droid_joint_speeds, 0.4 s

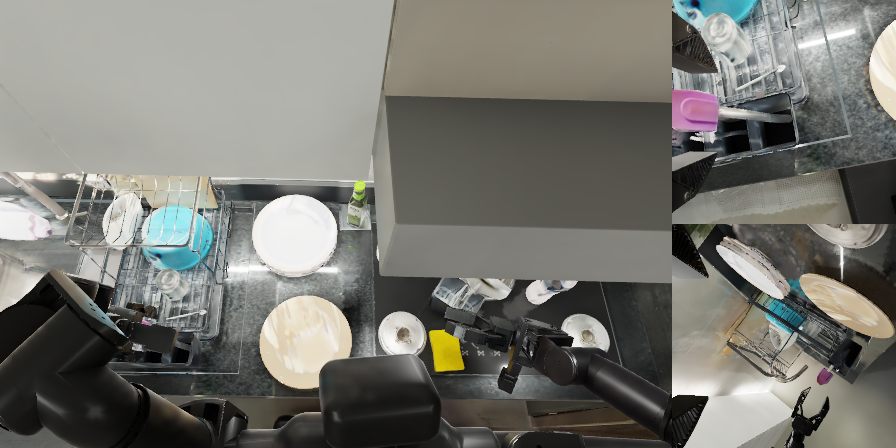R joints -97 -94 142 -113 80 0 -54, 294 -211 214, 31 95 -8, -52 24 82, 98. L joints 10 162 -49 -127 29 -25 -6, 251 469 250, 13 2 -99, -96 24 -12, 71. Camera 36 54 1279, 43 -1 -90, -1 -100 1

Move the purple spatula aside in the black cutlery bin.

[0.00, 0.00, 0.00, 0.00, 0.00, 0.00, 0.00, 0.05, -0.01, -0.08, 0.08, 0.25, 0.09, -0.09, -0.38, 0.30]
